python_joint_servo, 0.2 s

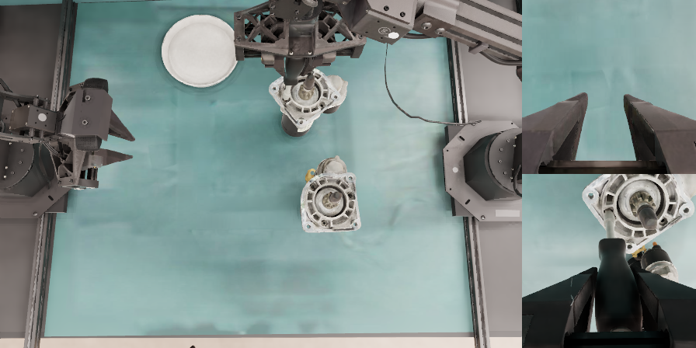R joints -12 18 -32 1 104 76, 88 -39 289, 0 -1 -100, 3 -100 1, 22. L joints -1 -44 56 2 43 -1, 2 220 172, 1 -57 -82, -100 1 -1, 25. Camera -164 13 799, 19 -2 -98, 1 -100 2
right.servo_j([-0.215, 0.313, -0.566, 0.018, 1.821, 1.329])
right.gripper.move(0.022)
left.servo_j([-0.021, -0.760, 0.973, 0.031, 0.753, -0.024])
left.gripper.move(0.025)

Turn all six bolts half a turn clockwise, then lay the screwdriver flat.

right.servo_j([-0.223, 0.316, -0.565, 0.012, 1.822, 1.869])
right.gripper.move(0.000)
